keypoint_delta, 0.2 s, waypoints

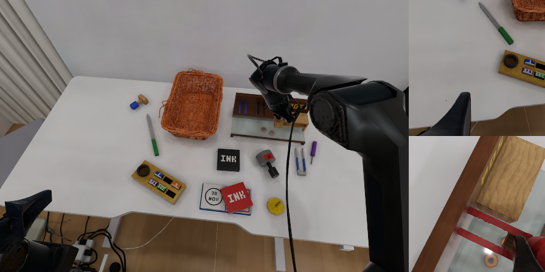R 255 552 461, 47 86 19, 37 1 -93, 25. L -307 342 122, 17 66 73, 98 -3 -21, 100. Camera 681, 0 83 56, 100 0 0

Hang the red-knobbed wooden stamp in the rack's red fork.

R502502515504500487496500509 L500500500
